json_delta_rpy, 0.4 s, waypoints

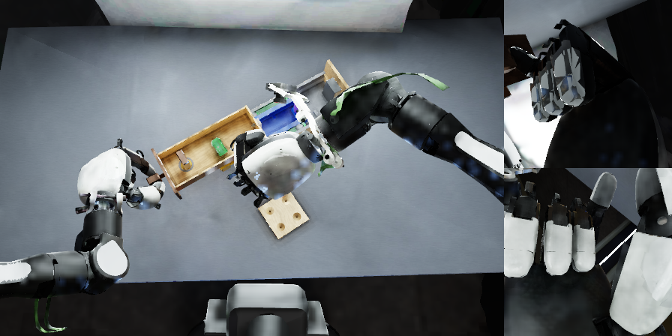R 389 12 181, 14 13 -98, 65 -76 -1, 23, tips 38 97 69, 40 49 75, 25 72 4, 39 72 -9, 55 69 -26. L 370 208 95, 42 -76 -49, 87 50 -2, 15, tips 31 -89 67, 31 -50 67, 17 -69 6, 32 -69 -7, 46 -70 -20. Camera 155 8 867, 29 2 -96, 0 -100 -2

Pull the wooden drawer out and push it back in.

{"right": {"position": {"x": -16.3, "y": -47.3, "z": 20.8}, "rotation": {"roll": -0.4, "pitch": -0.5, "yaw": -0.7}, "grip": 0.30, "thumb": {"thumb_x": 0.0, "thumb_y": -0.7, "thumb_z": -0.1}, "index": {"index_x": 0.0, "index_y": 0.8, "index_z": -0.3}}, "left": {"position": {"x": 23.8, "y": -43.4, "z": 0.1}, "rotation": {"roll": -0.2, "pitch": 0.0, "yaw": 0.2}, "grip": 0.00}}
